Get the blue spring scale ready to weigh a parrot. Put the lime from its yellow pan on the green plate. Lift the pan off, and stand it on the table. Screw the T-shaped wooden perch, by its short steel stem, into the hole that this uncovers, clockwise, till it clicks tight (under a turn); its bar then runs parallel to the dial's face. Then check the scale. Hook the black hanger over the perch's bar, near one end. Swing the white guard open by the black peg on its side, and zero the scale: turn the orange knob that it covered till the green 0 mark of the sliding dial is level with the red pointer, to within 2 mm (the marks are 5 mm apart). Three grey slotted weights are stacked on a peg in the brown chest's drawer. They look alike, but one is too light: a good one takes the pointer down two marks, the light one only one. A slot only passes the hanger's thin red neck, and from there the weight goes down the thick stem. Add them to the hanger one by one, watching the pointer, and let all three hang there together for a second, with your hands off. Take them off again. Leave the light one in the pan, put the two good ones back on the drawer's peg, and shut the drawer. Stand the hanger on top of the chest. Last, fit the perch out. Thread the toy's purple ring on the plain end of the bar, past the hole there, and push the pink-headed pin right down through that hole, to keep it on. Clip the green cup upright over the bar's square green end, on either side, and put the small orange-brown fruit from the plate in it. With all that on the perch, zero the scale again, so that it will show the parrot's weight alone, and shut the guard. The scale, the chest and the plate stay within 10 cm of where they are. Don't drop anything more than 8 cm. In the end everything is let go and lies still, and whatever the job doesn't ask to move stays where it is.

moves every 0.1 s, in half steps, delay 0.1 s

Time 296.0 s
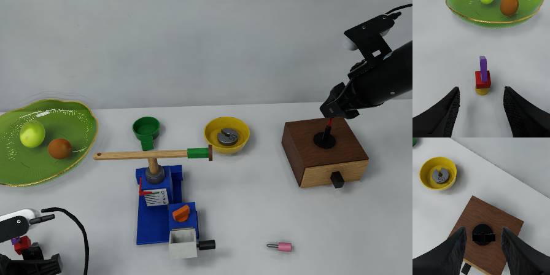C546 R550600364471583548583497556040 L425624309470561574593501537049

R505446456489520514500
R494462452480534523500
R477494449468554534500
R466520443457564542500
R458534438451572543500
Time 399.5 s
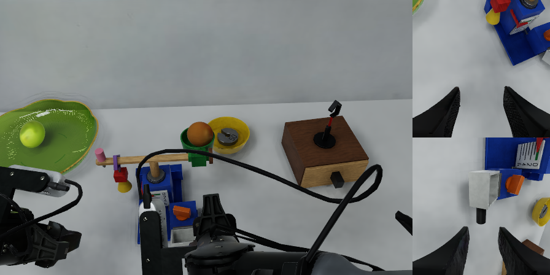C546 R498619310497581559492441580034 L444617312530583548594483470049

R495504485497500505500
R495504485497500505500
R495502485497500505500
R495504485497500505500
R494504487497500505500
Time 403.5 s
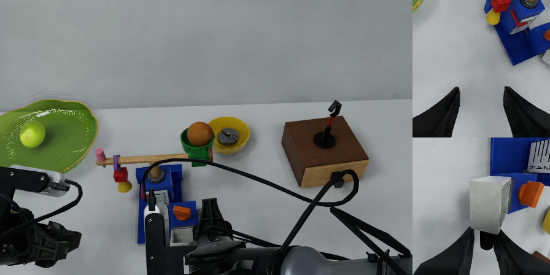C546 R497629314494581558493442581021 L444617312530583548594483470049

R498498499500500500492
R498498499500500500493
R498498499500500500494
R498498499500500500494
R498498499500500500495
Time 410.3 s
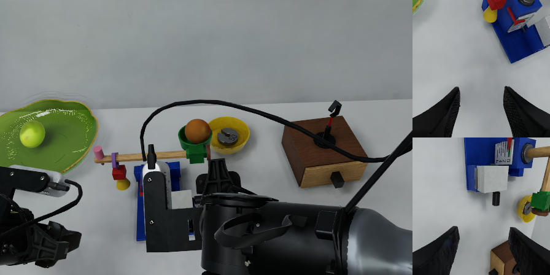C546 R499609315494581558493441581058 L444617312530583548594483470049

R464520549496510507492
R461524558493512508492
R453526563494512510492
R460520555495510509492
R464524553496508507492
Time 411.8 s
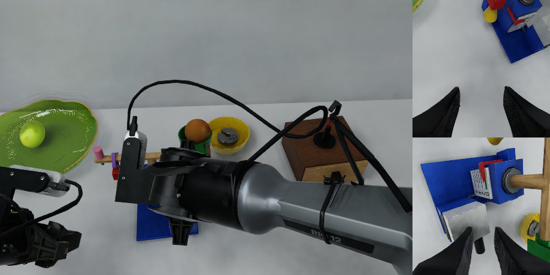C546 R486619332493584554509447584023 L444617312530583548594483470049

R507504509499500497492
R513484498500498496492
R520466486501496494493
R533458468505490491520
R538462455506486490522
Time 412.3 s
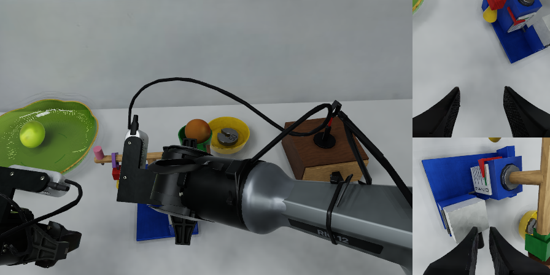C546 R488617330494584554508446584016 L444617312530583548594483470049

R536472454506484490514
R524482472507488492500
R519484479507490492528
R517486482506490494527
R517486482506490494515
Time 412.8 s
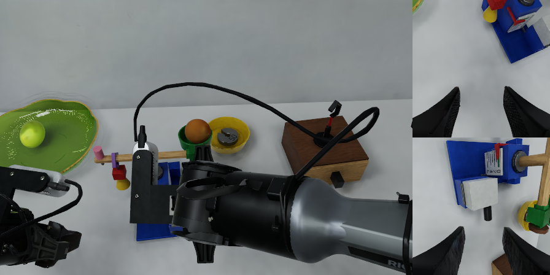C546 R494612322494583555500445583050 L444617312530583548594483470049

R515486486506492494500
R512488488506492494500
R511488490506494494500
R512490491505494496500
R511490493505494496500
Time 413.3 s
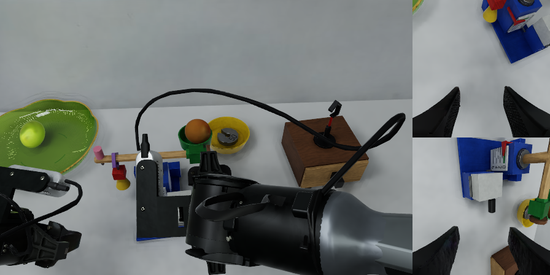C546 R496610318493582556495443582057 L444617312530583548594483470049

R511490493505494496500
R507492497505494496500
R504496500505496496500
R502496504
R501496505
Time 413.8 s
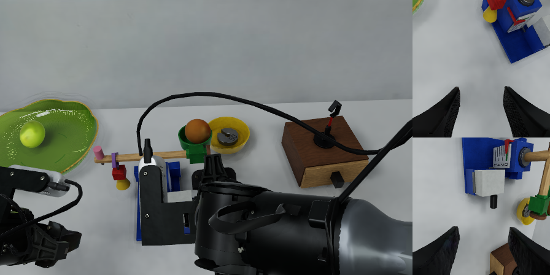C546 R498609316493582557493442581057 L444617312530583548594483470049

R501496505
R500498504
R500498504
R500496504
R501496505
R501498505
R501498505
R501496505
R501498505
R501496505
R501496505
R501496505
R501496505
R500496504
R500498504
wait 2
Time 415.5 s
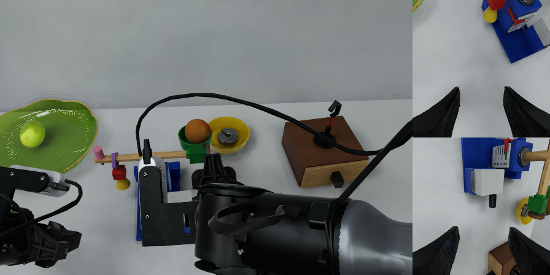C546 R498608317493581558492442581057 L444617312530583548594483470049

hold
hold
hold
hold
hold
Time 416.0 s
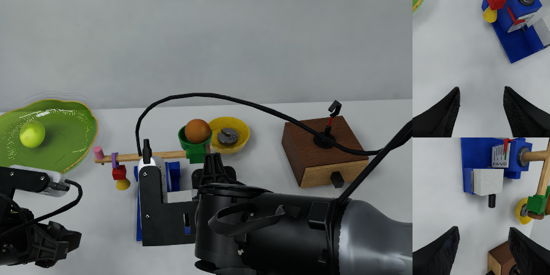C546 R498608317493581558492441581057 L444617312530583548594483470049

hold
hold
hold
hold
hold
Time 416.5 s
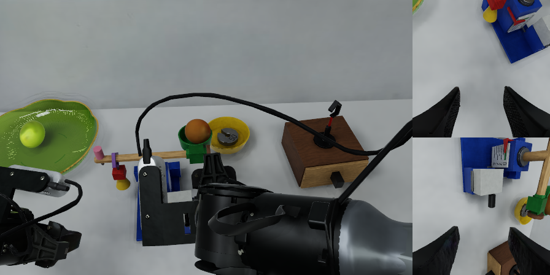C546 R498608317493581558492441580057 L444617312530583548594483470049

hold
hold
hold
hold
hold
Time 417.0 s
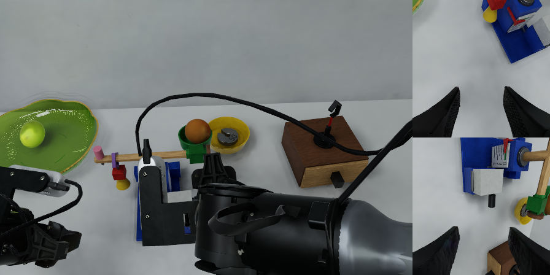C546 R498608317493581558492441580057 L444617312530583548594483470049

done
